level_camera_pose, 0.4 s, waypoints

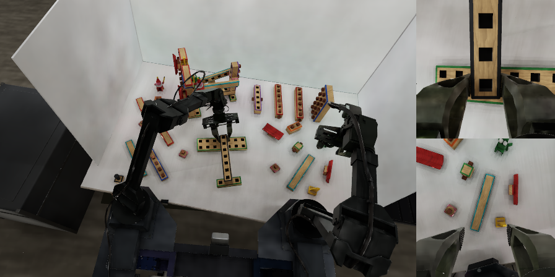R 414 742 387, 6 98 18, 92 1 -39, 55. L 74 916 527, 20 89 -41, -98 19 -7, 31. Camera 996, 1 87 50, 100 -1 0
R603685347506598518592501461055 L519729382520589459402519493031

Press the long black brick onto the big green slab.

R604687347506598517592501460056 L517733381519587455402517492000
